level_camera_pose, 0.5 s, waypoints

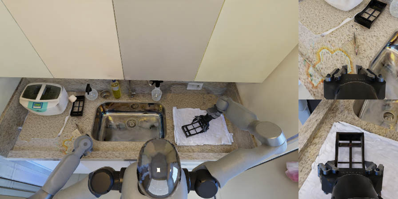R 361 1137 504, -45 88 -17, -35 0 94, 86. L -435 1132 419, -36 83 43, 76 0 65, 25. Camera 1183, 2 83 55, 100 -2 0
R590784376455588483465500594086 L391783355464583543576500565025

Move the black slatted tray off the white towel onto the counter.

R577784424451587500493496600080 L391783355464583543576500565024
